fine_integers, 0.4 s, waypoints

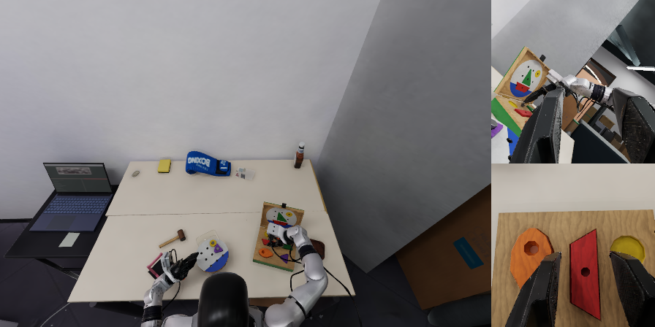R 343 -164 74, 18 63 -75, 96 -28 -1, 38. L 236 142 181, 43 -78 45, -76 -4 65, 36. Camera -62 -44 1023, 69 -2 -73, -3 -100 0
34295,-16390,7405,-20820,-15561,-7718,3822,23610,14237,18080,11601,-1487,11254,3593

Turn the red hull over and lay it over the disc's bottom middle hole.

34275,-16366,7408,-20826,-15564,-7713,3687,22273,13319,19035,10120,-503,11099,3624
